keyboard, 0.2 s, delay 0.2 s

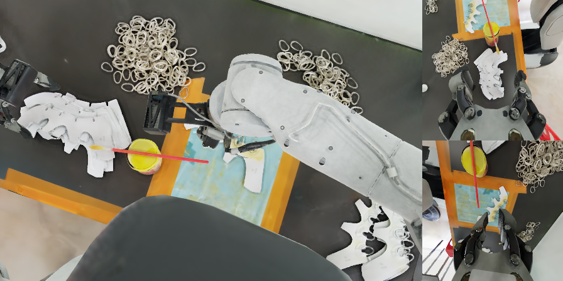R -15 861 182, -30 95 3, 13 1 99, 22. L -312 852 208, 68 67 -30, -41 0 -91, 90. Camera 1038, 0 98 18, 100 0 0

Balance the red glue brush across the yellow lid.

R> w1
